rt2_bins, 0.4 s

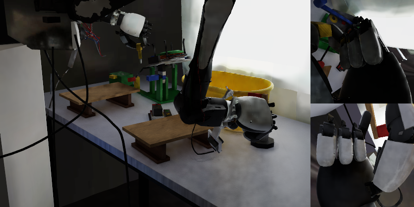R 385 -298 75, 71 64 -29, -68 74 -4, 32, tips 33 103 75, 35 46 80, 22 77 10, 38 76 -3, 52 74 -17. L 532 384 190, 23 6 -97, 54 -84 8, 17, tips 33 -90 72, 34 -46 74, 21 -71 12, 36 -70 -1, 51 -70 -13. Camera -400 -886 438, 60 74 -30, 78 -63 0

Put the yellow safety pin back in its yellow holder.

0 128 128 128 128 128 128 152 128 128 128 128 128 128 128 128 128 128 128 128 128 128 128 118 122 114 134 135 80 255 128 128 128 128 128 128 128 128 128 128 128 128 128 128 128
